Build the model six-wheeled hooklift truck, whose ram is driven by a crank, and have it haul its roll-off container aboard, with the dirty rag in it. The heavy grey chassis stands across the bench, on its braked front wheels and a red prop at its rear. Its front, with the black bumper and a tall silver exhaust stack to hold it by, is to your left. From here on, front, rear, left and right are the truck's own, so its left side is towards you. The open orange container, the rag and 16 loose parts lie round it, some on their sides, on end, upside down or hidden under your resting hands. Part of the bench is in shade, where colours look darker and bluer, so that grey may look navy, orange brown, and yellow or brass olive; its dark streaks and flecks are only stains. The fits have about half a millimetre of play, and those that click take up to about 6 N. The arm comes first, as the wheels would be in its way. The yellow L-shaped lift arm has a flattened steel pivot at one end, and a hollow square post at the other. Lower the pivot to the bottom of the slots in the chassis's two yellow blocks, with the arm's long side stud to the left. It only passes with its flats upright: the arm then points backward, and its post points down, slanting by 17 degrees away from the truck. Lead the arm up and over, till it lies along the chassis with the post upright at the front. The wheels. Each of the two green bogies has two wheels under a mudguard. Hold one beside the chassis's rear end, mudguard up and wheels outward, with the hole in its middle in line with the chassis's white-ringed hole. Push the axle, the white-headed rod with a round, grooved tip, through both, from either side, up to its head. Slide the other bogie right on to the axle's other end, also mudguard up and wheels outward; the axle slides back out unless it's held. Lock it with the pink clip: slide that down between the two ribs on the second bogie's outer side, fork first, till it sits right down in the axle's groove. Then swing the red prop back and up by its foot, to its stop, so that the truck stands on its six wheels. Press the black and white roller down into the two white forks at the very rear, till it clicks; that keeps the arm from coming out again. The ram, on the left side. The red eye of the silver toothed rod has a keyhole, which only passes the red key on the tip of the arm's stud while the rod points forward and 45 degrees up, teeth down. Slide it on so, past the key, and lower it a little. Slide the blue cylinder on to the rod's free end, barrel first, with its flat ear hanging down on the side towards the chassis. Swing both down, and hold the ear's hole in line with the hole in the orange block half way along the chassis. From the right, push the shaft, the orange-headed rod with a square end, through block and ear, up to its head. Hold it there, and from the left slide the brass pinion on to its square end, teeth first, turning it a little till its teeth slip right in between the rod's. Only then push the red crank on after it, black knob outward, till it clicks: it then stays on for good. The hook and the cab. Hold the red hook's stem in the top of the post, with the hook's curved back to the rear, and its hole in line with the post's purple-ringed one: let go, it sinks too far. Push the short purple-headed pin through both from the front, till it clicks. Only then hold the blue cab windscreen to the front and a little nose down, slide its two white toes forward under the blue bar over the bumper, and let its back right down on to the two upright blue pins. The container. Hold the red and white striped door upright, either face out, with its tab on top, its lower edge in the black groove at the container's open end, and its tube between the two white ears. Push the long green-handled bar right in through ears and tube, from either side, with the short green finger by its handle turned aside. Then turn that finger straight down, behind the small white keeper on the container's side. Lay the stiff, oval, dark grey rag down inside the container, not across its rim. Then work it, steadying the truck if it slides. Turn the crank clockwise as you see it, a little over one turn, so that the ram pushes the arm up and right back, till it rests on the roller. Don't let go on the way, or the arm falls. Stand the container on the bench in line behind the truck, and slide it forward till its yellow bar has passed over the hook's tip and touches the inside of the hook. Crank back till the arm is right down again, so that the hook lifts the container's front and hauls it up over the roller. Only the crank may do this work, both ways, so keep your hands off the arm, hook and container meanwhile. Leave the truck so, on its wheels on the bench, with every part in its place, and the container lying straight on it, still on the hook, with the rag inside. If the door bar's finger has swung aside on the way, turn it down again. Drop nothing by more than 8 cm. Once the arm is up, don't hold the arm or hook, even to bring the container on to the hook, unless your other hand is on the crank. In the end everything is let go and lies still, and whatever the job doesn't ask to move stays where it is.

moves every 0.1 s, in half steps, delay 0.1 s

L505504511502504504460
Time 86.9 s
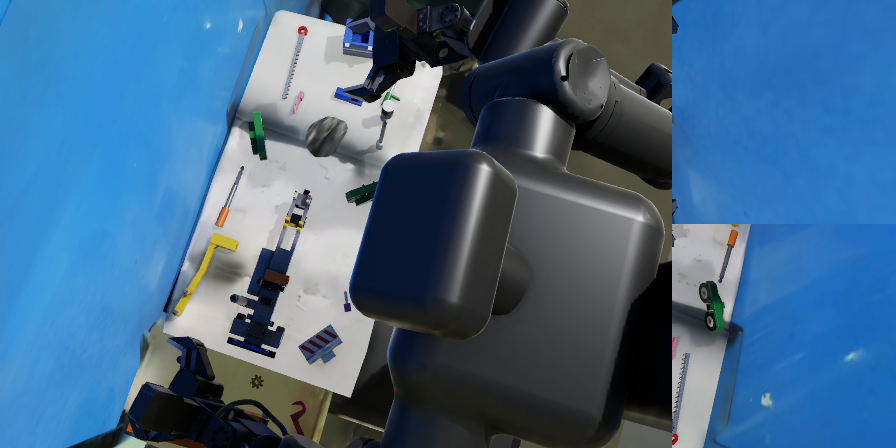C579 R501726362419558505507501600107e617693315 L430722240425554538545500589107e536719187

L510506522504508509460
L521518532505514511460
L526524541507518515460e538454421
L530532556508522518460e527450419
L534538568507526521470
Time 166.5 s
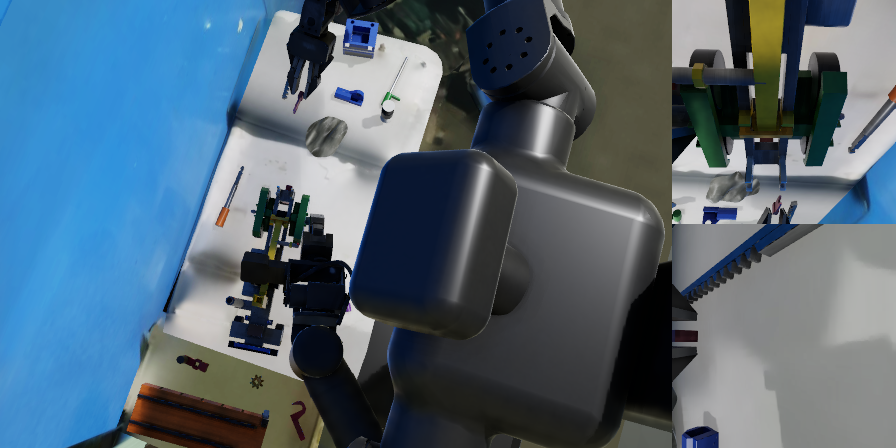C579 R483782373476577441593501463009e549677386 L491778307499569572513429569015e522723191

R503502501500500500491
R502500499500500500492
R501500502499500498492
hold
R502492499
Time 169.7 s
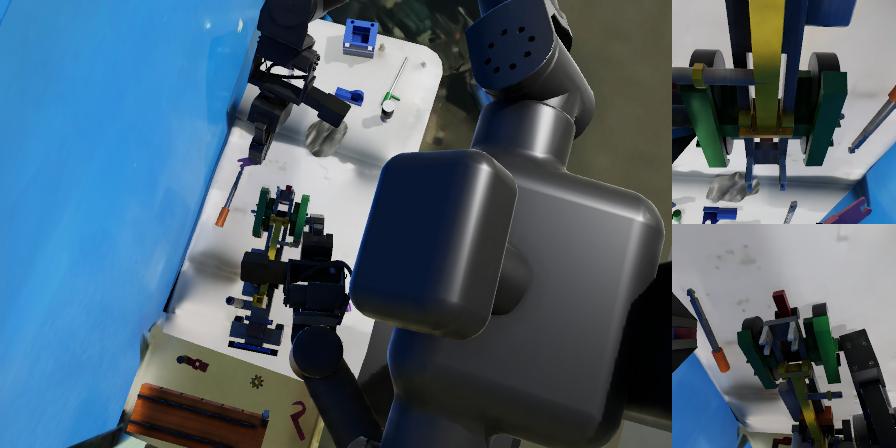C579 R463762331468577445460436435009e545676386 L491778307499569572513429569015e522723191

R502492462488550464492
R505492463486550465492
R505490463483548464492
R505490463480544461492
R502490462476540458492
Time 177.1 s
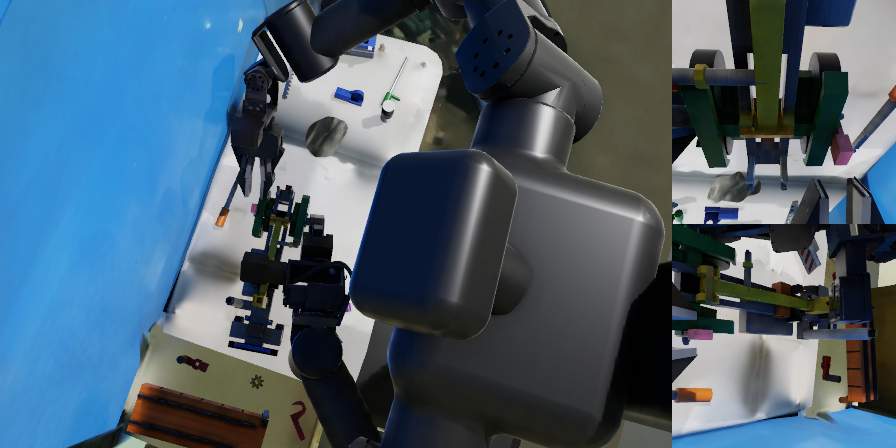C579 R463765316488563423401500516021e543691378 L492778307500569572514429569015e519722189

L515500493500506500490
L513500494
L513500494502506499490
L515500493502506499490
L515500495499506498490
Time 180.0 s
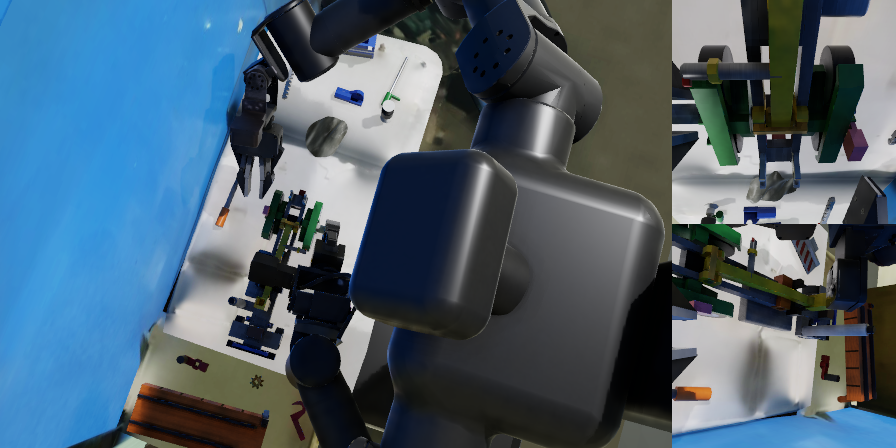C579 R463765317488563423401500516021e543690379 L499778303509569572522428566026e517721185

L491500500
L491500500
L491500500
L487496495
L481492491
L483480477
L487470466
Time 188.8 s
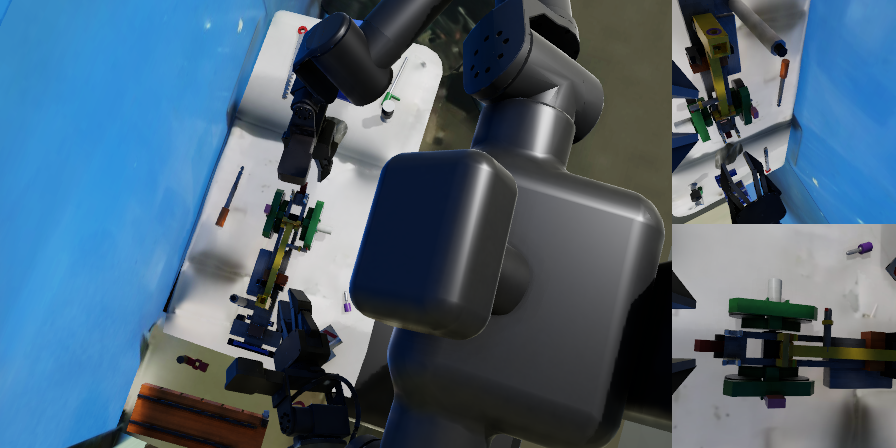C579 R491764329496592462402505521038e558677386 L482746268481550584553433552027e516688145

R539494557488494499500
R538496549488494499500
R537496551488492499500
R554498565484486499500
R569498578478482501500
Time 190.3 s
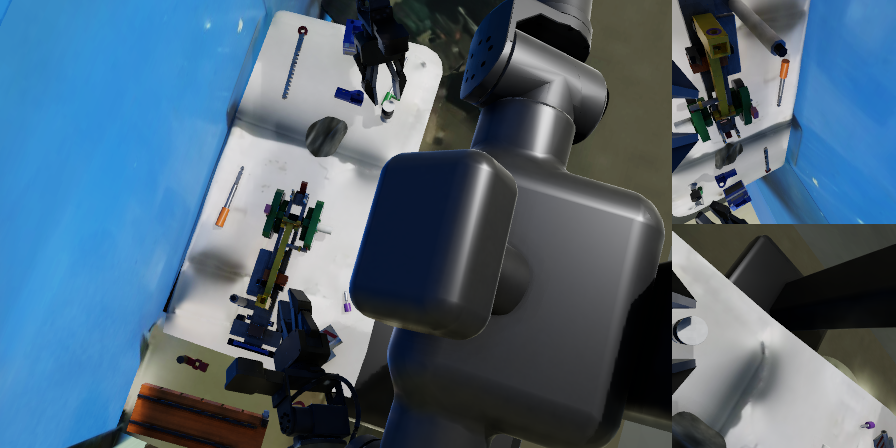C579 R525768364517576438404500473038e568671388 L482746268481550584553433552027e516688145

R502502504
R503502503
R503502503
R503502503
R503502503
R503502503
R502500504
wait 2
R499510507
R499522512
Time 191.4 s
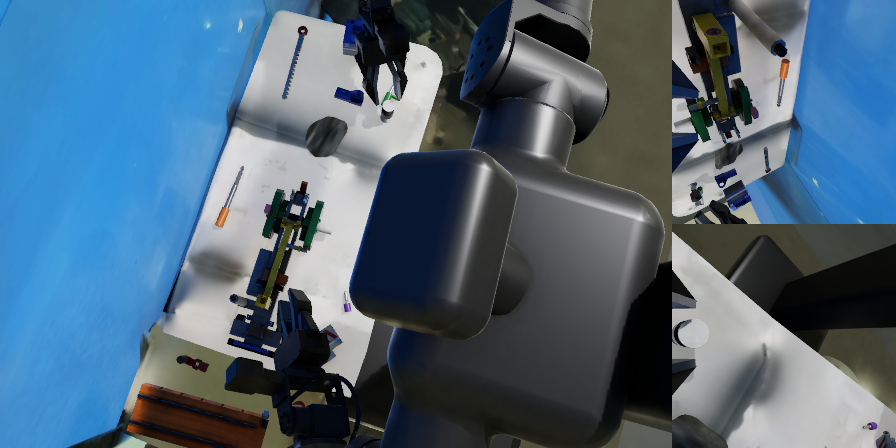C579 R526769365517576438404500474038e568672388 L481746268481550584553433552027e516688145

R497526512
R499524503
R502522490
R503516488
R506518484
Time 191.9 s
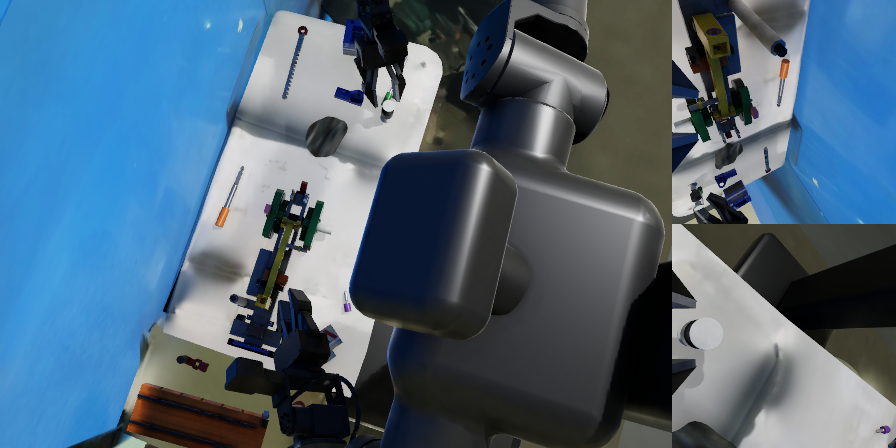C579 R526774365517577438404500474038e566676386 L481746268481550584553433552027e516688145

R505520482
R506516484
R504512489
R504512489
R502510490
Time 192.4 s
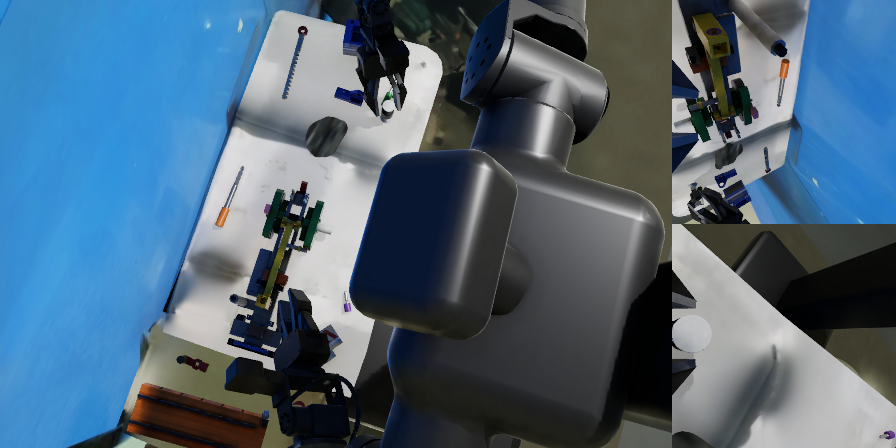C579 R526778362517577438404500474038e566678386 L481746268481550584553433552027e516688145

R503508492
R502504495499498498462
R503502497499498498462
R500502500500500500476
R498502501500502500477
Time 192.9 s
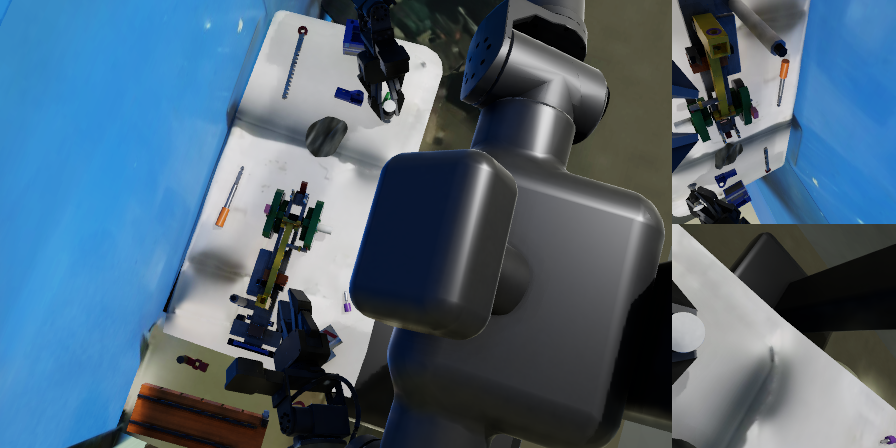C579 R527779361518576438404500473024e566678385 L481746268481550584553433552027e516688145

R498500501500500500477
hold
R500492500
R500482500
R501458502
R500438500
R501460502
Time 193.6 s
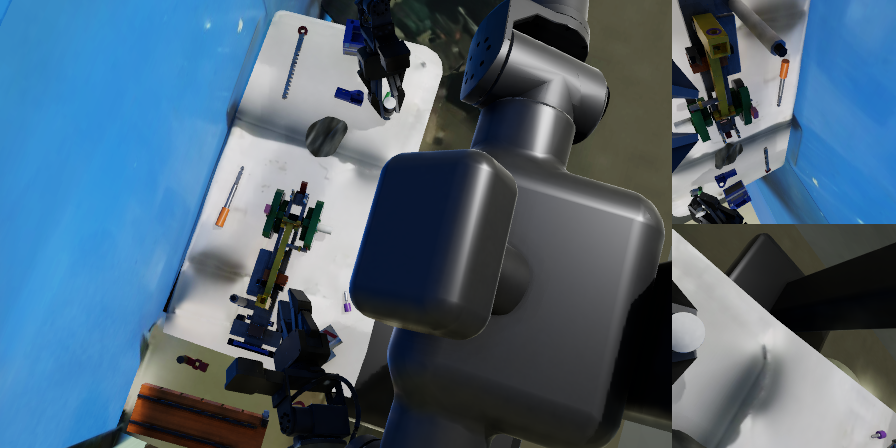C579 R527771361518576438404500473024e568674387 L481746268481550584553433552027e516688145

R502488499
hold
hold
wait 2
R496488495507492506490
R489476490516484510490
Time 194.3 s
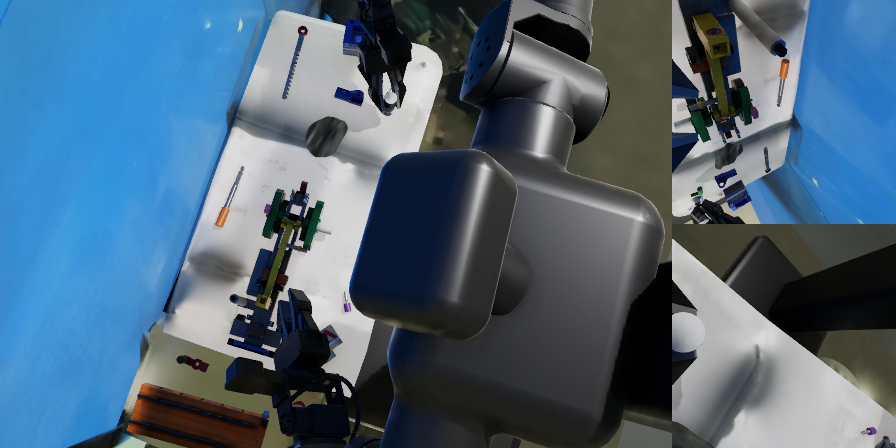C579 R527769361518578440404500471024e569669388 L481746268481550584553433552027e516688145

R471468476524474518490
R456466463528466522490
R444468446530460528490
R439472440536458530490
R438476436536456530490
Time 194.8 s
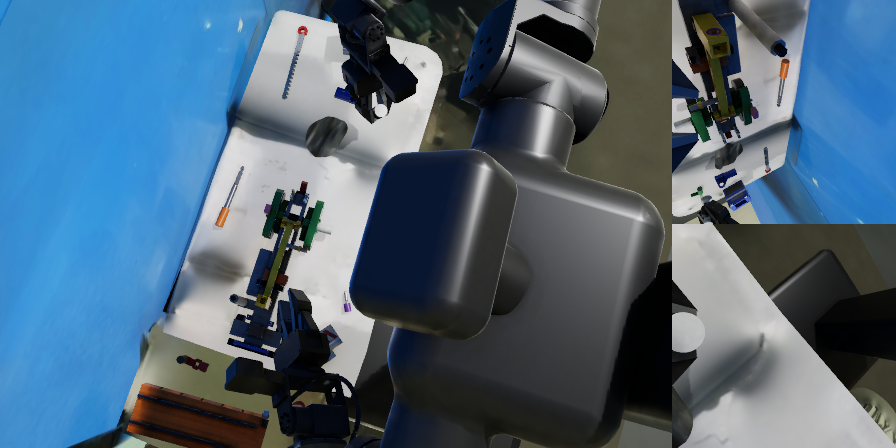C579 R517763352515595472419496442024e570663389 L481746268481550584553433552027e516688145

R437480434536456530490
R433486432534462535490
R434488429529466539490
R441492428527472545490
R442496427525476550490
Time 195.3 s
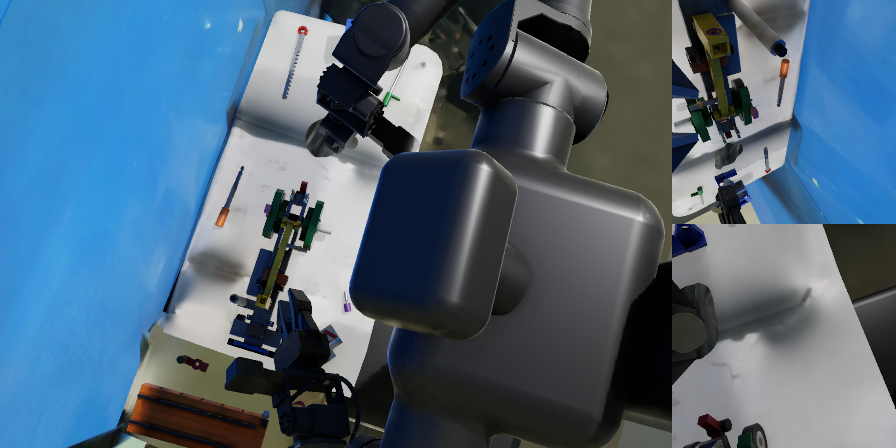C579 R499760338484598507444497417024e567674386 L481746268481550584553433552027e516688145

R450502426523476549490
R451508428523478549490e511588453
R456514434520480544490e513584448
R464522442518482538490
R472526458518486534490
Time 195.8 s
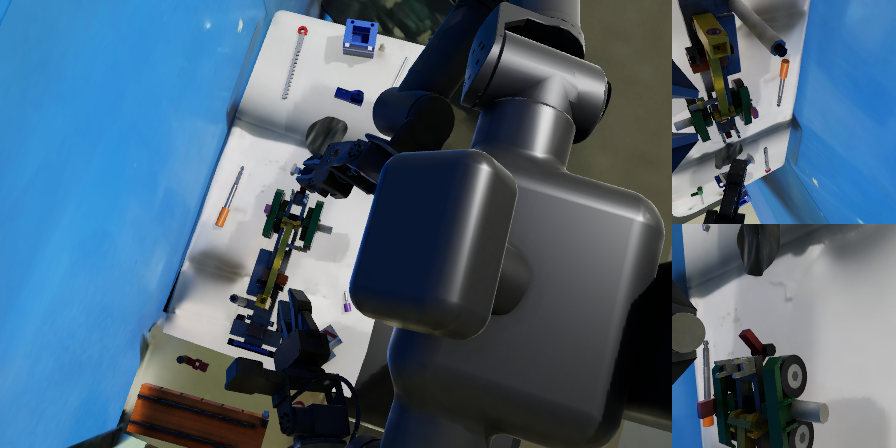C579 R483761322436574521465496406024e568693377 L481746268481550584553433552027e516688145

R481530465514490526490
R491528480510492517490
R498526490505494511490
R501516497503496505490
R504508498
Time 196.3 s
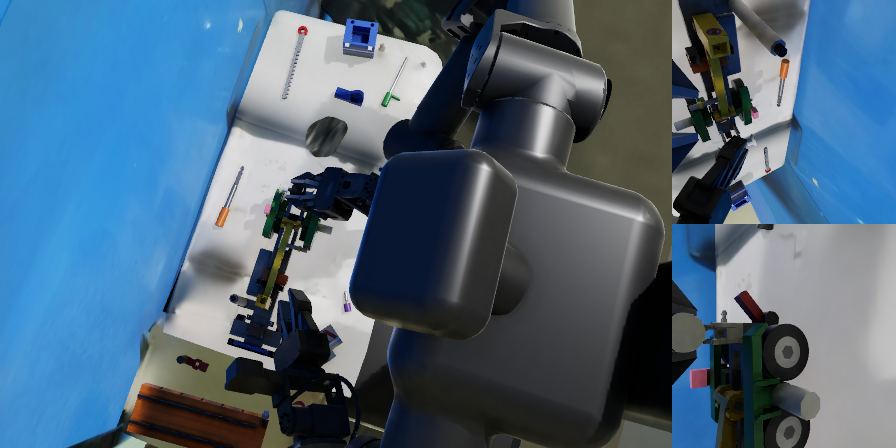C579 R481766318426564521471498404024e569699371 L481746268481550584553433552027e516688145

R500500500
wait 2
R498504501
R498506501502500499490
R500508500
R500508500
R498508501
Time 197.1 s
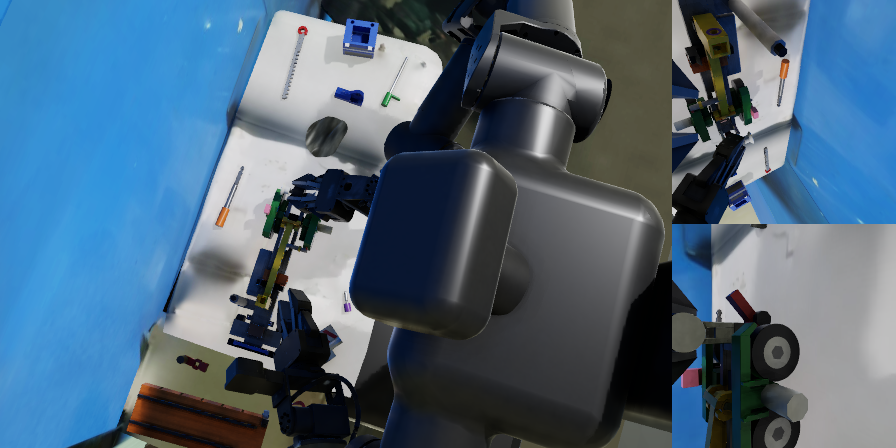C579 R481767318427564522471499404024e569700371 L481746268481550584553433552027e516688145

R499510498
R499510498
R500512500
R500512500
R500510500
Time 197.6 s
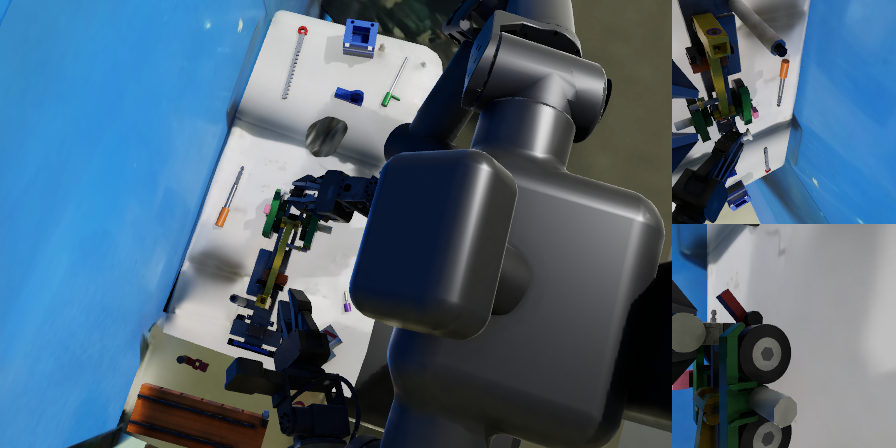C579 R481769318427564522471499404024e569701370 L481746268481550584553433552027e516688145

R500510500
R500510500
R500512500
R500514500
R500512500
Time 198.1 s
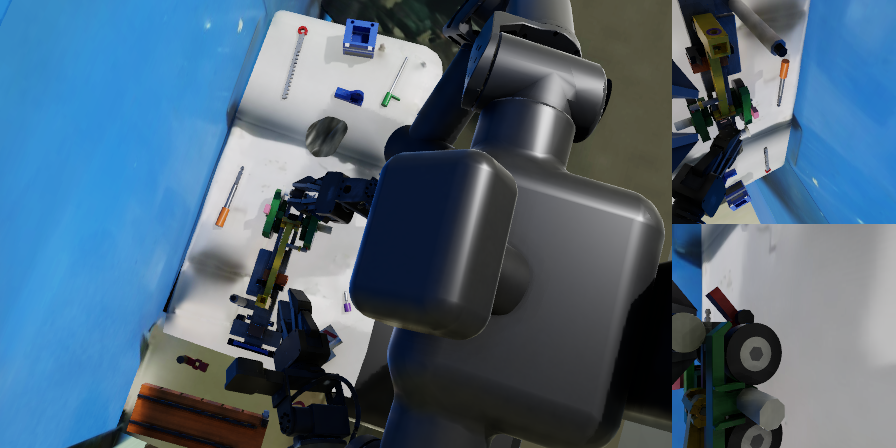C579 R481771318427564522471499404024e569701369 L481746268481550584553433552027e516688145

R500510500
R500514500
R500500500
R500500500500500500490
hold
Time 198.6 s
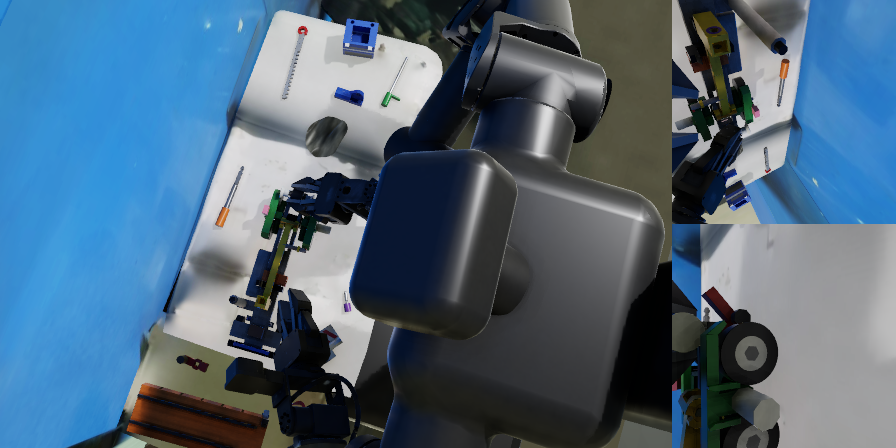C579 R481771318426564521471498404024e569702369 L481746268481550584553433552027e516688145

hold
hold
hold
R500502500500500500514
R500502500500500500514
R500502500500500500511
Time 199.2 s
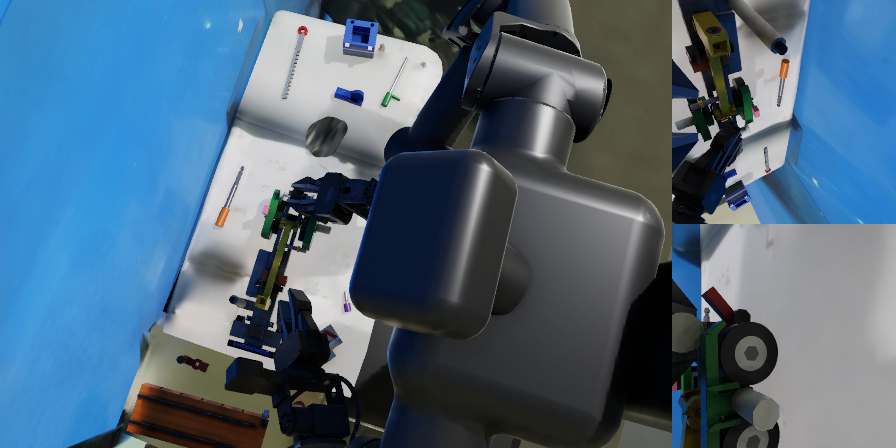C579 R481772318426564522470498404034e569702369 L481746268481550584553433552027e516688145

hold
hold
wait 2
R502494499
R505488497
R515464495
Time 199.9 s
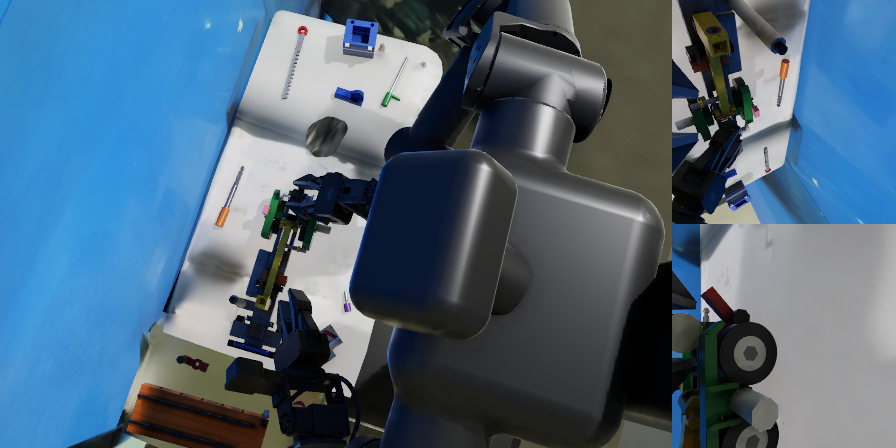C579 R481771318426563522470498405036e569701370 L481746268481550584553433552027e516688145

R525446493
R516450492504488498492
R508462494505476496492
R483458497508462494495
R467454495513452494500
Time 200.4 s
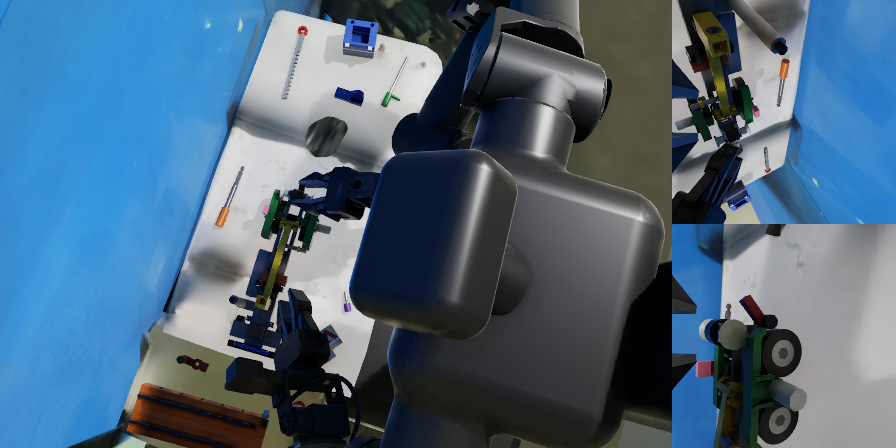C579 R485761315426567511488502401029e568694376 L481746268481550584553433552027e516688145

R439458502514446496500
R426474501515442493500
R415484506518442496500
R413494507518440496500
R415506506519444489500
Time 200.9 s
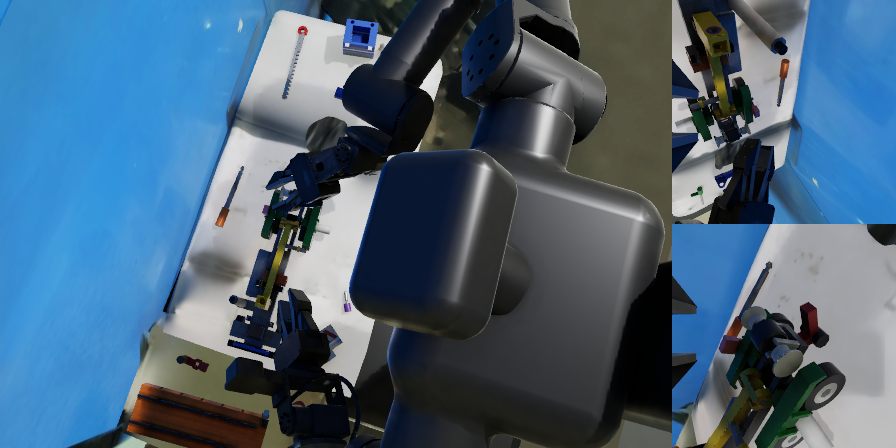C579 R467758313437575477548514413029e550686381 L481746268481550584553433552027e516688145

R417512507524448485500e402512483
R422520503528450480500e384510472
R427526503530454475500
R436530501529458478500
R445534501528460480500
